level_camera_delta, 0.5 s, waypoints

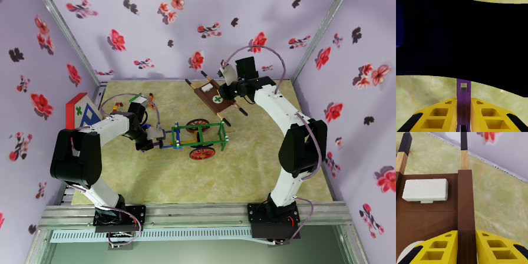R 110 638 584, -41 71 58, 81 0 59, 17. L -222 808 403, 24 97 6, 29 -1 -96, 12. Camera 847, 0 86 50, 100 0 0

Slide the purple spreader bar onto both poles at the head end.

R577499510499517500483 L485469498502500500488
